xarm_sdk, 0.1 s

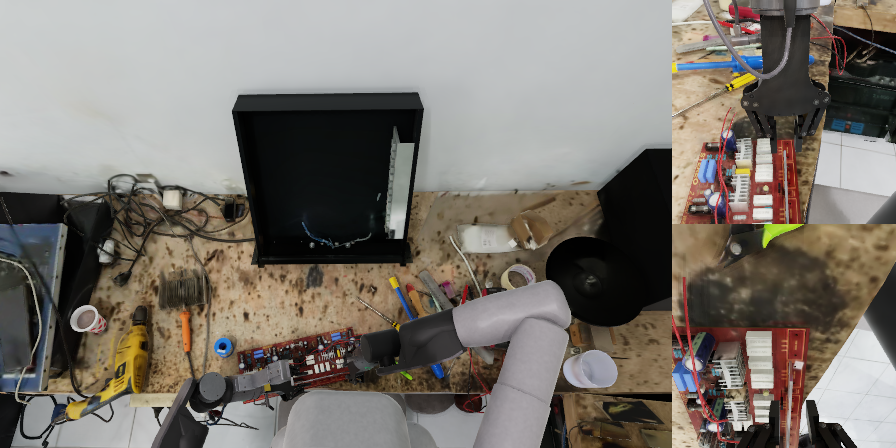R 221 -5 62, -7 28 -96, -98 -22 1, 20. L 199 107 71, 16 -76 -62, -98 -21 1, 20. Camera 70 26 1221, 45 0 -89, -1 -100 0
right.set_servo_cartesian([220.9, -5.3, 62.2, 179.4, 16.6, -77.7])
right.set_gripper_position(244)
left.set_servo_cartesian([198.7, 106.9, 71.0, 179.1, -51.4, -76.9])
left.set_gripper_position(240)

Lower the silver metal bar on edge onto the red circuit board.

right.set_servo_cartesian([224.4, -20.7, 82.6, 179.5, 16.6, -77.7])
right.set_gripper_position(677)
left.set_servo_cartesian([191.5, 139.0, 88.9, 179.4, -50.9, -77.1])
left.set_gripper_position(684)
